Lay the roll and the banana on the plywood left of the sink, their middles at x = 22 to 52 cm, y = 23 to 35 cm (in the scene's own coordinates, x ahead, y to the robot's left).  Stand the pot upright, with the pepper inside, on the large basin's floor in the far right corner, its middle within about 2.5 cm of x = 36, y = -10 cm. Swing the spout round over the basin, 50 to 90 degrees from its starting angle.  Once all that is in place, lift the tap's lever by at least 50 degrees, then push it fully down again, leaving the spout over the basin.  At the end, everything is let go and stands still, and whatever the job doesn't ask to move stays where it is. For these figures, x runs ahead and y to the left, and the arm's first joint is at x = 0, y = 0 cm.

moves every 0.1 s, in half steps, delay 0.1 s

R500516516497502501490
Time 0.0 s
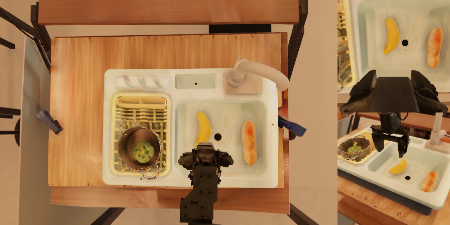C584 R507667246501600506400502497056

R497530533496504502490
R498554550491508504494
R499564564491510504500
R497556556492510505500
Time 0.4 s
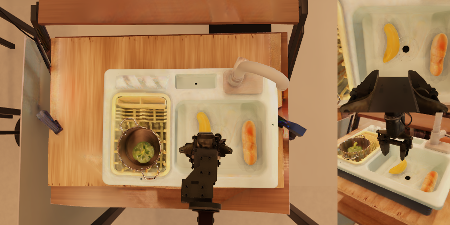C584 R507672251501600501400501499047

R497548545493508503500
R496526526
R497508512
R498498508
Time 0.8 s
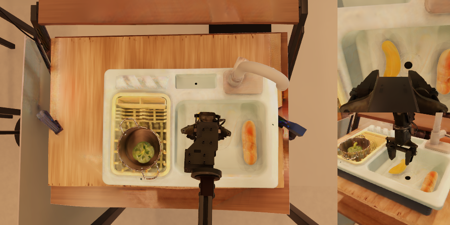C584 R507682258500600495400500504047

R496498507
R497498505
R497498505
R497498505
R498500503
hold
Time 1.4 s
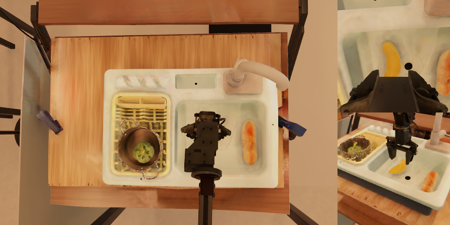C584 R507681259499600496400500505047

hold
hold
R498520499
R498542496
R498550492
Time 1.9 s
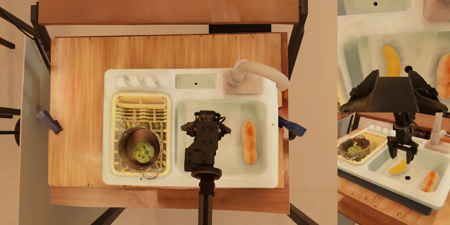C584 R507681260499600499400499505047

R498556487
R499542490
R499532490
R498518492497500501467
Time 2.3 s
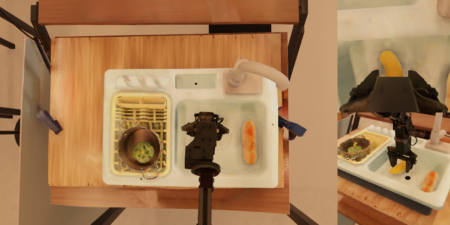C584 R507690260499600499400499505047

R500510493497500501467
R500506493497500501480
R500506493497498501487
R500504493497500501487
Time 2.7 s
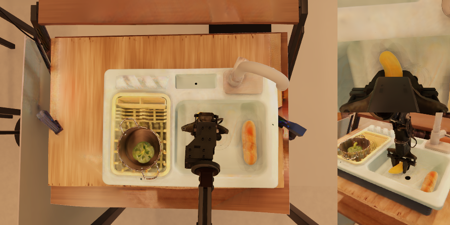C584 R506692260499600499400499505027

R500506493497500501488
R499480495
R498456496
R497424501
R497402501
R498408508
R497428505
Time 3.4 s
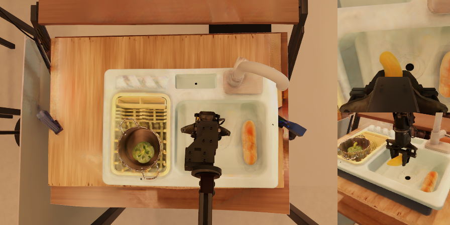C584 R507681259499600495400499505027

R496458502
R497476501
R498486499
R498488499
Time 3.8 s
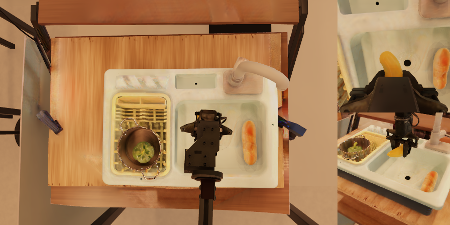C584 R507676260499600497400499506027

R498488499
R497486501
R497490501
R500496500
hold
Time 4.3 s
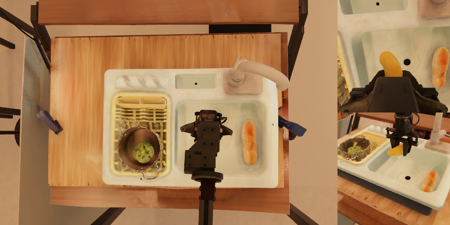C584 R507675259499600497400499506027

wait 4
R471490490498492499490
R443478482500484500490
R404466473503474499490
R374462465500464500490
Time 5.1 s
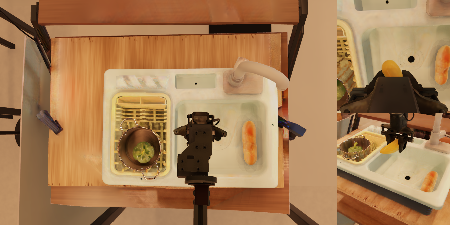C584 R503672258499600497400499503027

R361466459500456500490
R360474458501456498490
R358484457501460498490
R354494455502462501490
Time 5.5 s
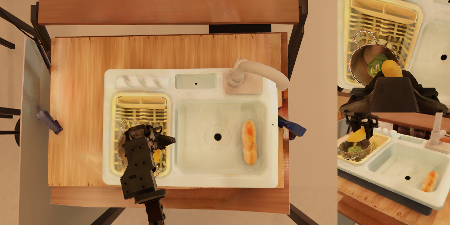C584 R479666251499600496402498479027

R355516453500462500490
R359532455498464499490
R365560457498462496490
R370574457499458497490
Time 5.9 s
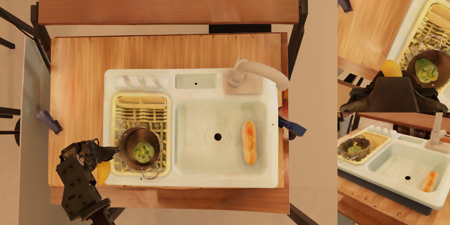C584 R450666243499600497411498455025

R400602468501470498490
R427626475500484500490
R465622484498492496490
R493614489497496493490
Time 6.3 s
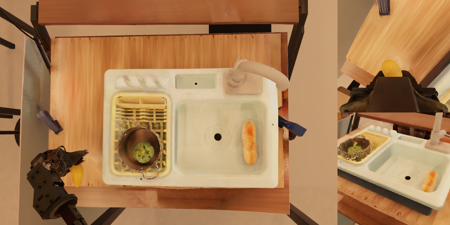C584 R432683238498600498419497442025

R501582494
R501558494
R500532496500500500518
R500520496500500500518
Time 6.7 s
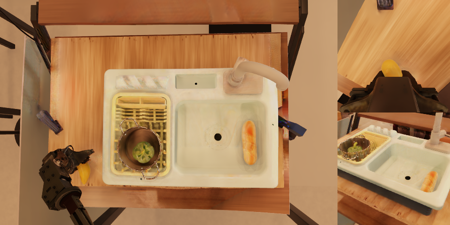C584 R431695237499600497419498441027

R502512497500500500513
R501512498
R499512497
R499510497
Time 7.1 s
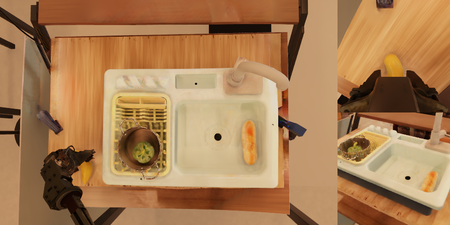C584 R431696237500600497419498441041

R501510498
R501506498
R501504498
hold
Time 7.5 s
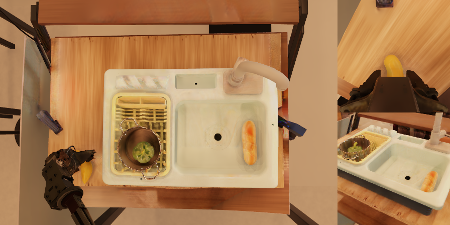C584 R431697237499600497419498441041

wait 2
R500470500
R500440500
R511400504
R520366510
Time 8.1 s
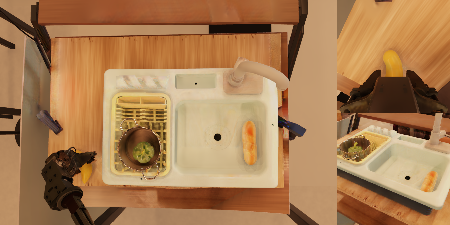C584 R433694236502600495419499441041

R557372522508510498505
R593394532510520492505
R622422538507524488500
R639440544507526488500
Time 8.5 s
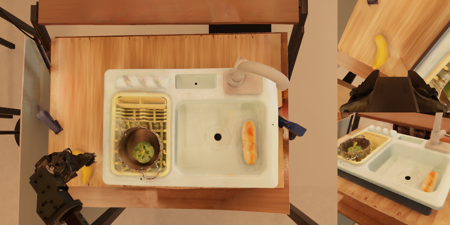C584 R442673239504600499416503445045

R649458540506528485500
R651464539505528484500
R649478535504528486500
R653488536506528485500
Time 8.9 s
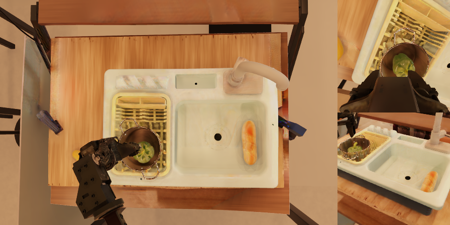C584 R465667246513599501410512458045

R654504534505528484500
R650514534505530487500
R647526534507530488500
R647536532506528485500
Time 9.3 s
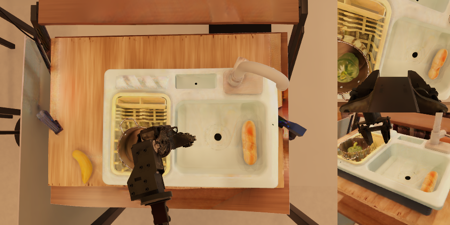C584 R495668254524597502406523476045

R643542529505528484500
R635550524502528485500
R603552515501518491500
R572546508499510497500
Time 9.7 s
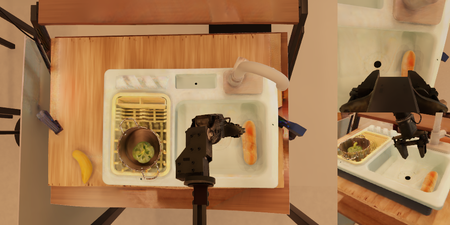C584 R520676260533594502406533492045

R538526502
R519510500
R511500497
R508498498
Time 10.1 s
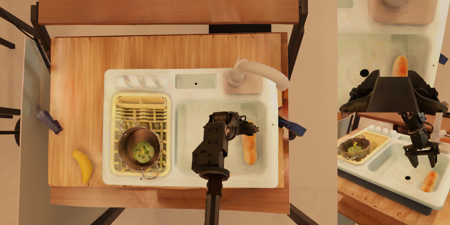C584 R526681261533594501406533496045

R507498500
R508498498
R507498500
R504500500
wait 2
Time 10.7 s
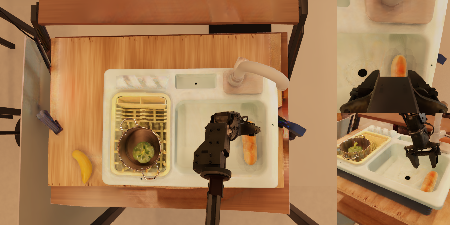C584 R527681261534594501406534496045

hold
R509518501
R517536499
R519546495
R519548495
R515536498
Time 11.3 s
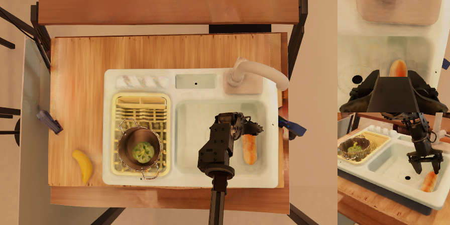C584 R529685261534594502406534495045

R511528497
R507516497497500501473
R502508497497500501473
R499504497500502500484
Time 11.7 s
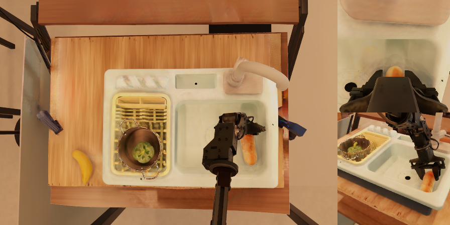C584 R531691261534594501406534494032

R499504497500502500491
R499502497500500500492
R498502499500500500492
R491480499
R486456501
R476428505
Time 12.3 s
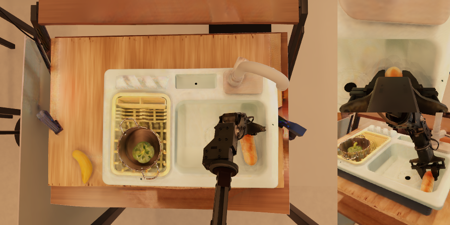C584 R531690260534594500406534494028

R472408504
R476414509
R477432507
R485462502
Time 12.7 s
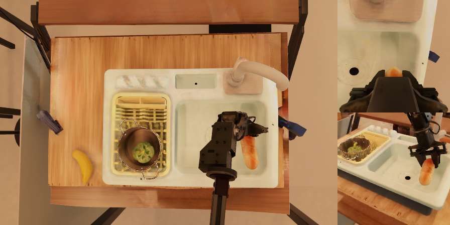C584 R530678260536593499407535495028

R488478504
R487486502
R490488501
R489488503
R490488501
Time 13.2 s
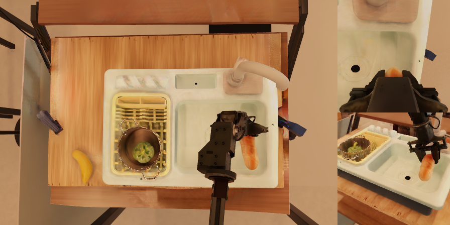C584 R529676260535593499407535495028

R493490500
R495494501
R497496501
hold
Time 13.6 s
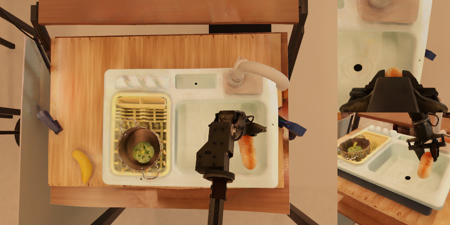C584 R528674261535594500406535495028

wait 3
R487480502
R474462501
R438462507502468501490
R408472510502438501490
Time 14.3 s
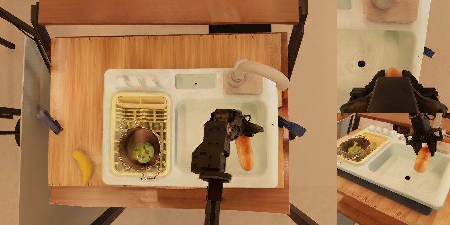C584 R525670261535594499407535492028

R380482510502426501490
R364490510502424501490
R357498510502422501490
R355498509502424501490
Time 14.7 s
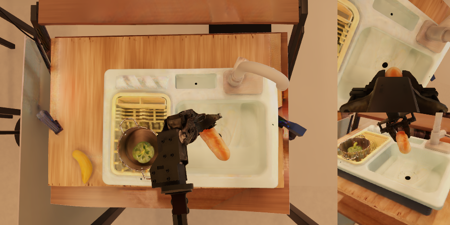C584 R502665262531594515421534449027

R356498507503424502490
R356498507502424501490
R357494510503426502490
R356500512502426501490
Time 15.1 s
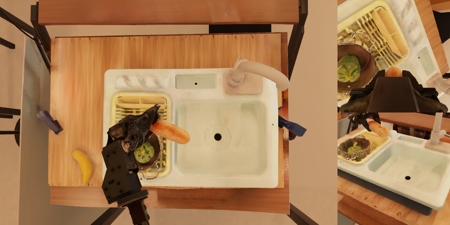C584 R476663262519594528457534416027

R354504511502424501490
R355504509501426503490
R362512509501426503490
R368524510500424500490
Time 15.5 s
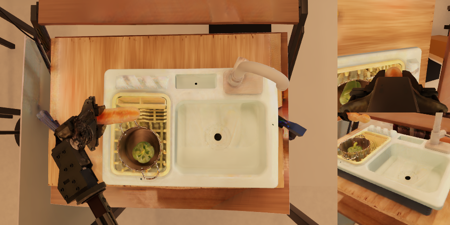C584 R452661263503594534499534406027

R396564515500448500490
R421600518498472499490
R454628522498488499490
R477642523
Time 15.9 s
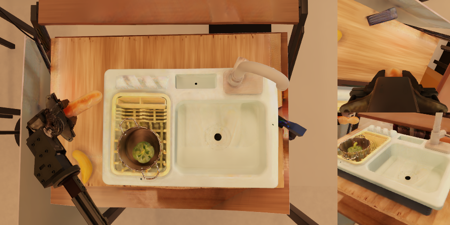C584 R430671266489594533535534413027

R490626520
R501612514496500495490
R504582512
R506558510
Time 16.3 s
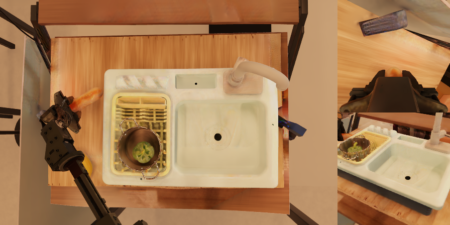C584 R426691269487594532538534414027

R505532508500502500517
R506518506500502500517
R504512505500502500511
R504512505
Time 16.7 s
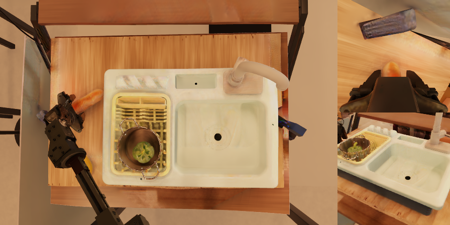C584 R426695269488594531538533414041

R506512506
R505514503
R503510502
R502508501
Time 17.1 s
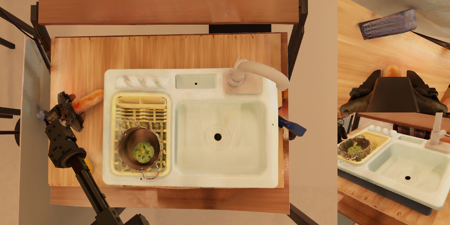C584 R426696269487594531538534414042

R502504501
hold
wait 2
R504474493
R507444488
